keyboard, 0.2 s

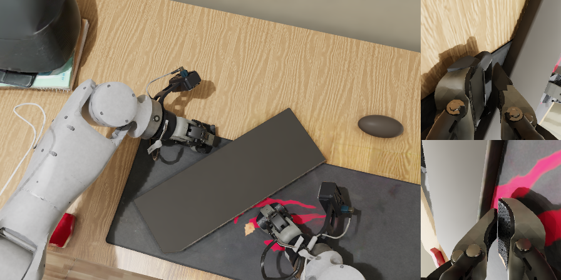R 110 861 106, -42 62 66, 47 77 -43, 0. L 7 861 248, 77 64 -8, 61 -76 -23, 0. Camera 873, 0 96 28, 100 0 0

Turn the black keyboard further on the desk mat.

R> a2 r2 w3 L> d3 r1 s6
